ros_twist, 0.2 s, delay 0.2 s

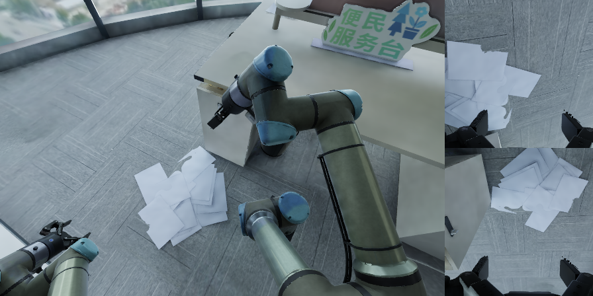R 377 -355 854, 51 -1 -86, -1 100 -2, 88. L 669 220 533, 30 -48 -83, 95 5 31, 88. Camera 114 -1 1365, 30 -43 -85, -83 -56 0

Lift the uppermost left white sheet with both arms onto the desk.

right_twist: {linear: {x: 0.000, y: 0.000, z: 0.000}, angular: {x: 0.00, y: 0.00, z: 0.00}}
right_gripper: {position: 0.088}
left_twist: {linear: {x: 0.026, y: -0.012, z: -0.158}, angular: {x: -0.04, y: -0.23, z: -0.47}}
left_gripper: {position: 0.088}
